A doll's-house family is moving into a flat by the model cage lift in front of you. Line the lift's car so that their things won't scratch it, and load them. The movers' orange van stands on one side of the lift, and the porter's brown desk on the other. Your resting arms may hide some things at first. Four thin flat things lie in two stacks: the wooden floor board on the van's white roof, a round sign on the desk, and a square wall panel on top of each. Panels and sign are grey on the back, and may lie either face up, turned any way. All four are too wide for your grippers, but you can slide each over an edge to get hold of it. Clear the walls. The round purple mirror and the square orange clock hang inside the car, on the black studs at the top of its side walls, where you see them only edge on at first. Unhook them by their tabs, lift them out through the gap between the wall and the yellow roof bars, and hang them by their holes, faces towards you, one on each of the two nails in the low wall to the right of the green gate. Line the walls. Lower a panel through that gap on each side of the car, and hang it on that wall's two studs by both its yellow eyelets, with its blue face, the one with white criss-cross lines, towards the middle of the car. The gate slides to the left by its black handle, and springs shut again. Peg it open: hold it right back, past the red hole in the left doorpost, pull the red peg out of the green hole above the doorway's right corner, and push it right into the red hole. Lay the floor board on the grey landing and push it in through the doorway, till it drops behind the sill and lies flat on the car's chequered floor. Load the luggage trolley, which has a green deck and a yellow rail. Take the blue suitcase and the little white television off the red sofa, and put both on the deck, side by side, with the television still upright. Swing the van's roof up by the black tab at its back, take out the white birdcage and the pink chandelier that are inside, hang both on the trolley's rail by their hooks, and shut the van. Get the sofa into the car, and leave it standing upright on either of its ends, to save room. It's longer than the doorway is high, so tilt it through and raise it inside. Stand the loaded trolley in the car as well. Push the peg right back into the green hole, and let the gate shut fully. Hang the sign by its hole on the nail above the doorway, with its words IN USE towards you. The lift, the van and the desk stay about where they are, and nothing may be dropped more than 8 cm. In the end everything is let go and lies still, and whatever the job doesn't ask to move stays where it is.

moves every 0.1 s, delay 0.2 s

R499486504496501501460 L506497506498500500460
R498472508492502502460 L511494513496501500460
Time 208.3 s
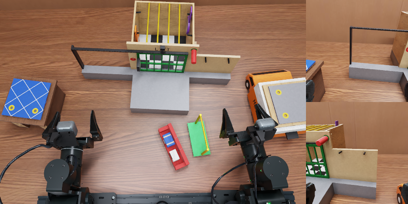C571 R560674308483501599599504517094 L444677304495508600600496505093

R497457510491502503460 L513491516495500500460
R497446515495503503469 L512480518497498501471
R496448520495504504482 L513470520499497500482
R494453524493504503500 L514469523499497499500
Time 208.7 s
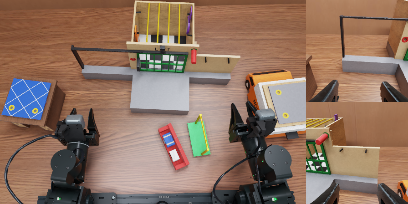C571 R558669310483513598599506516035 L449681308500517599600498501036

R497464518496504503500 L507473517501496498500
R495465521498505503500 L510471520500497498500
R492466526496505502500 L516468524499498498500
R489463533495505502500 L523465531498499498500
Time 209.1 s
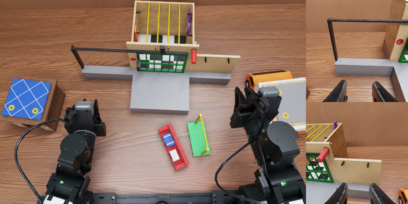C571 R556659317485523596599508513025 L454678313499524597600501500025

R494469524498505502500 L515472522500498497500
R492472525499504502500 L515473522499498497500
R489475529497504501500 L518473525497498497500
R484469536497504501500 L525466532497499497500
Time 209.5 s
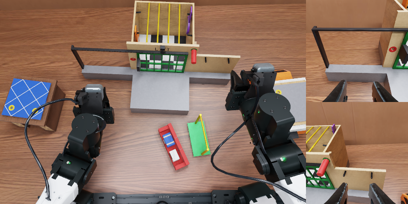C571 R553654326488533594599508509025 L460674321500531595600502499025

R488476526499504502500 L518472523499499497500
R487481526499504501500 L518471523500499497500
R485480530499505501500 L521471526498499497500
R480481538498505500500 L527469532496499497500
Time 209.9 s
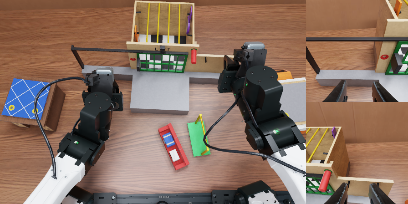C571 R548651336491540591599507507025 L467670329501539592600503498025

R486485528499504501500 L519472524499499496500
R486487527500504501500 L519472524500499496500
R482489529499504500500 L521472525498499497500
R476492536498504499500 L528470531496500497500
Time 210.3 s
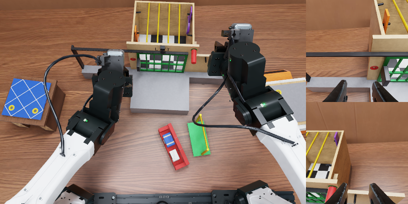C571 R543651345494546589600506504025 L474666337501546589600503497025

R483493526499504500500 L521473523499499496500
R483494526500504500500 L517476521501499496500
R480494528500505500500 L516479519500500497500
R474499534500504499500 L518479522499500497500
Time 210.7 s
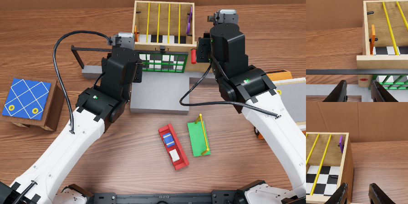C571 R537653354497551586600503502025 L480662345501552585600504496025

R481500525500504499500 L515481516500500497500
R485500522500504500500 L512485515502500496500
R486497521501504500500 L509489513503500496500
R487495519502503501500 L508491512502500497500
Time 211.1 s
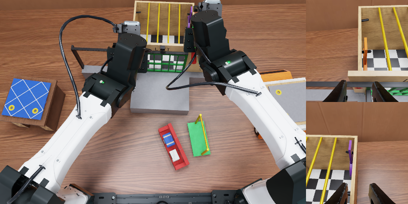C571 R530657363500555584600501500025 L483661350501556583600504497025

R490499517502502500500 L507491515503500496500
R493498516502502501500 L506490518504500496500
R495496517503502501500 L506491518504500496500
R496495517504502501500 L505492517503500497500
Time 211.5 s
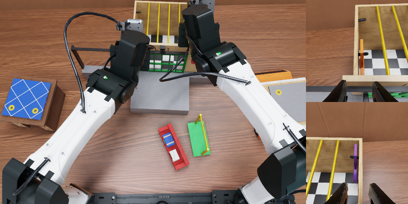C571 R527659367501556583600499499025 L485662352501557582600504496025

R498494516504502501500 L502491516504500497500
R499492513504502501500 L501487514504500497500
R499491513504502501500 L501486510504500497500
R499491514504501501500 L502486509504500498500
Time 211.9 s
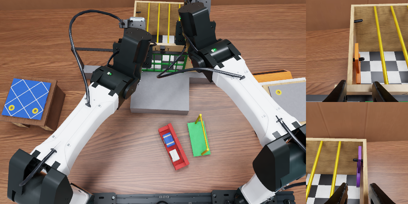C571 R526661370502557582600499499025 L486665355502557582600503495025

R499493515504501501500 L502486508504500498500
R500494515503501501500 L501486508504500498500
R500493512503501501500 L501486508504500498500
R500490510503501501500 L501486508504500498500
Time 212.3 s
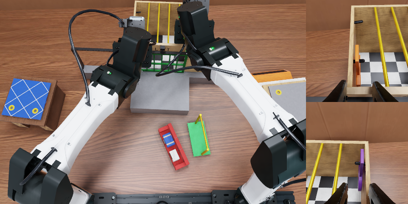C571 R526662372502556583600500498025 L486665355502557582600502495025

R499489508503501501500 L501486508503500498500
R499489508504501501500 L501486508503499498500
R499491508503501501500 L501488506503500498500
R499492508503501501500 L501492504
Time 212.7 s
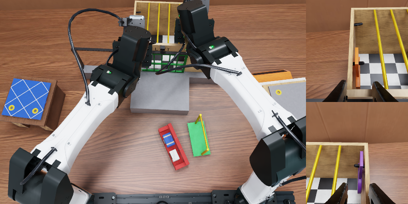C571 R526662373502556583600500498025 L486664356503556583600502495025

R499492507 L500493504
R500492507 L500493504
R499492507 L500493504
R500492507 L500493504
R500492507 L500493504
R500492507 L500493504
R499492507 L500494503
R500492507 L501494503
R500493507 L501496502
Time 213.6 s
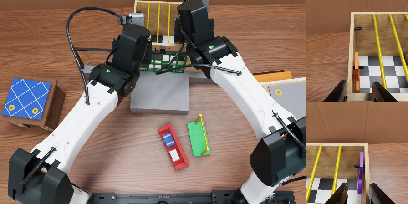C571 R526662373502556583600500498025 L486662357503555583600501495025

R500493506 L501497501
R500493506
R500493506
R500493506
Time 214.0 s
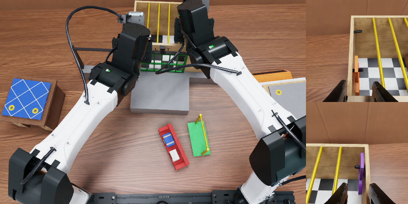C571 R526662373502556583600500498025 L486661357504554584600500495025

R500493506
R500493506
R501495505
R501497503
R501498502
R501498501
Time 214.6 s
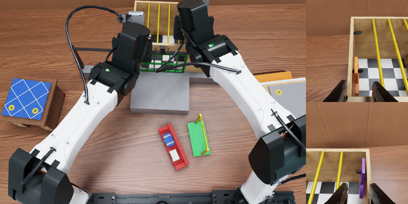C571 R525661374501554584600501498025 L486661357504554584600500495025

R501498501
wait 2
R502501504 L500502504
R503503508 L500505508
R503506511 L499506511500499500500
R503507512 L498507511
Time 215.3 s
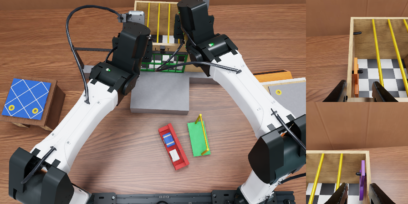C571 R525660375501554584600501498024 L487661358504554584600500495025

R501504508 L499503508
R500503507 L499502507
R499502507 L499501507
R498503507 L499502508
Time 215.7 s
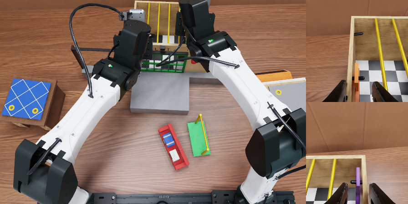C571 R527663379503554584600501495024 L487664361503555584600500497025

R498505507 L499503508
R498505507 L500504508
R498504508 L499503508
R498503505 L499502506
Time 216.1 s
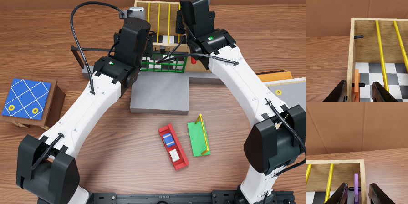C571 R528663381504554584600500495024 L487665363503554584600500497025

R497502502 L499500503
R496501500
R496501500
R496501500
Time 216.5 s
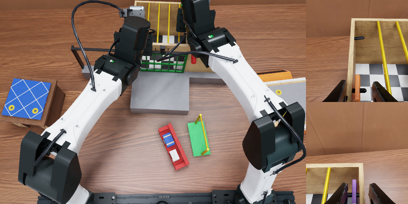C571 R528664383504554584600500495024 L486666365503555584600500497025

R496501500
R497501500
R497501500
R497501500
R497501500
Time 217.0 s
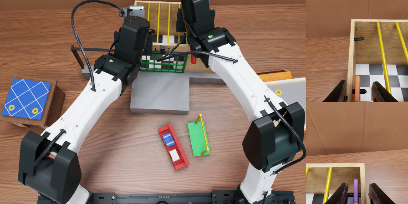C571 R528664383503554584600500496024 L486665365503554584600500496025

R497501500
R498501500
hold
hold
hold
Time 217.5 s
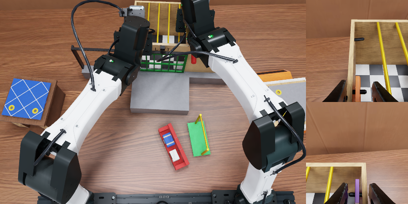C571 R527664383502554584600501497024 L486665365503554584600500496025

hold
R500500500500501500475 L500500500500499500476
R500500500500501500475 L500500500500499500476
R500500500500501500494 L500500500500499500494
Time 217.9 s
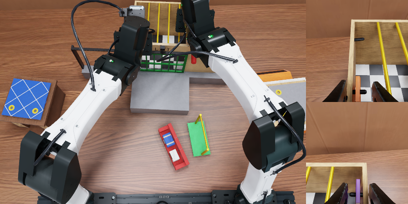C571 R527664383502554584600501497015 L486665365503554584600500496016

hold
hold
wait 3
R500499500 L502500500
R498497500 L504498499
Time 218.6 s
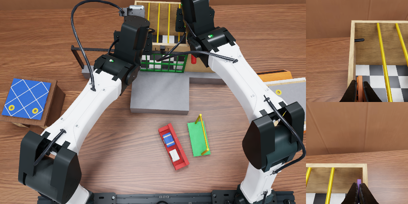C571 R527664383502554584600501497003 L486665365503554584600500497004

R495496500 L506498499
R493497500 L507499498
R491497499 L509499498
R488497499 L510498498
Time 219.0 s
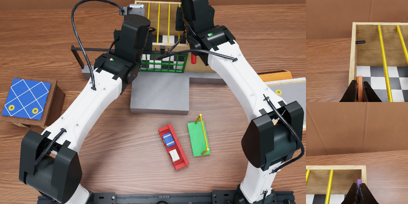C571 R527664383503554584600500496003 L486665366502554584600501497004

R485497499 L510498498
R484497499 L510498498
R487497499 L507499498
R490498499 L505501497
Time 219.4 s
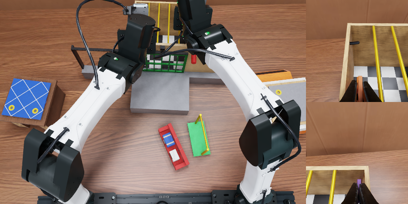C571 R526663384505554584600499495003 L489664366502554584600501497004

R493498499 L503503498
R494498498 L503503498
R494498498 L503503497
R494498498 L503502497
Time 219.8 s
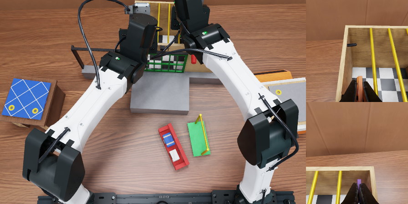C571 R524663384505554584600499495004 L490663366501553585600501498004

R494498498 L503502497
R494498498 L503502497
R494498498 L503502497
R494498498 L503502497
R495498499 L502502498
R497498499 L501501499
R499499500
R499499500
hold
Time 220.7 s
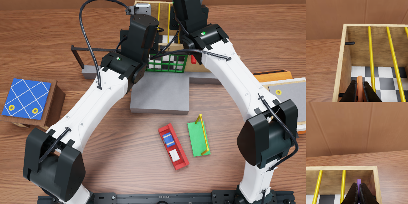C571 R523663384504554584600500495004 L490664366502554584600501498004

R499491494 L500491499
R499483489 L500482499
R499472482 L500467500
R499458478503499501497 L500459501
R501443473505500502497 L500454501
R503432470506501503497 L501453501
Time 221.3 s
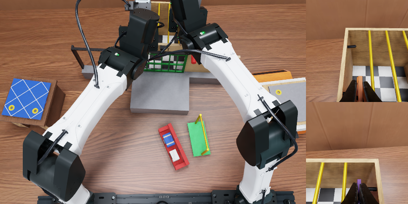C571 R522664381504558581600498496004 L490658365501555583600502498004

R503428468507501503497 L500455499502502499498
R504431468507501503497 L499457496501504499498
R507443465504498501497 L496469486501509500498
R511452463502495500497 L494480479501515500498
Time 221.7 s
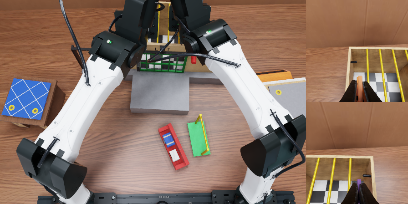C571 R522652373504558581600498497004 L490644365501554584600501498004

R512459464501494499497 L493489473500518501498
R511463461500490498497 L489490466501518501498
R511467458499487497497 L490492462502519500498
R511470454497484496497 L492497459501520500498
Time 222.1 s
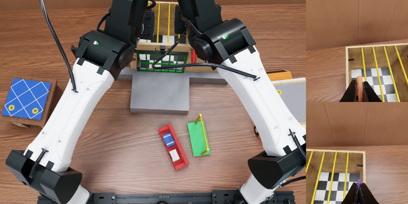C571 R524639362502559580600497500004 L488637359511555583599500487004

R508478466499487497497 L496499471501516501498
R508487472498486497497 L497502468501517501498
R510497472495485496497 L496508463501519501498
R511504469493484494497 L493508459501520501498
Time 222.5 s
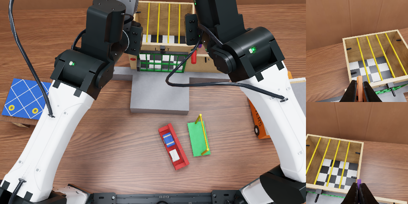C571 R527631351495562579599494512004 L485636349523555580596500473004

R513509471493482494497 L494503456502521500498
R512513473492481495497 L496504453503522500498
R511516476492481495497 L497508454502522500498
R508519478492480496497 L497510453501523500498
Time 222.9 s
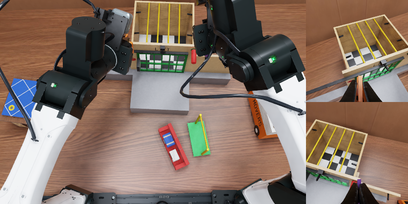C571 R530631343487567573596491525004 L482638337534556576591500459004

R506522478492479496497 L497511452500523500498
R506522478492479496497 L499511454501523500498
R506524476492476498497 L503506467502518500498
R507526474492474499497 L505504480502513499498
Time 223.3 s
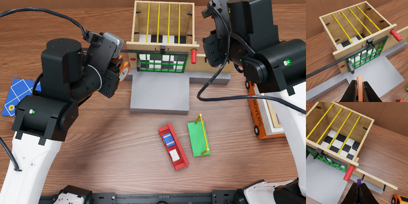C571 R534636339480573565591489540004 L479641324547556568583499444004

R506527471494471502497 L505505489501508499498
R503525469496469505497 L502506492500505500498
R500523471498468508497 L501505493500504500498
R496521474500467510497 L501505493500504500498
